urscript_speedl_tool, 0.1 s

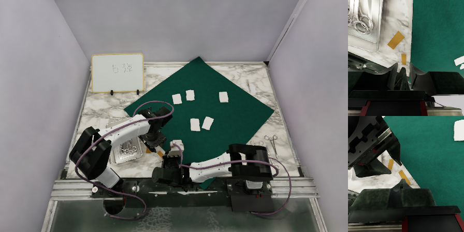R -43 905 291, -30 46 84, 94 29 17, 0. L -80 891 334, -7 99 7, 74 0 67, 38. Camera 950, 0 87 49, 100 0 0

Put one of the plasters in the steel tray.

speedl(in_tool([0.000, 0.000, 0.000, 0.00, 0.00, 0.00]), a=5) # right
rq_move(255) # right
speedl(in_tool([0.002, 0.000, 0.022, 0.00, 0.00, 0.00]), a=5) # left
rq_move(142) # left
